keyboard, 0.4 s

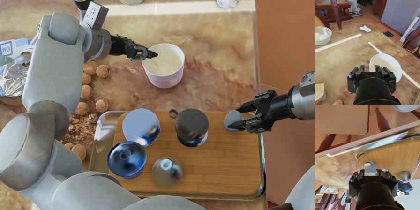R 95 780 477, -63 73 29, -43 -1 -90, 43. L -109 792 717, 56 71 43, 70 -14 -70, 35. Camera 853, -9 82 56, 99 11 0

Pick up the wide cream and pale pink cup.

R> d1 f4 x43 L> a1 w1 x35
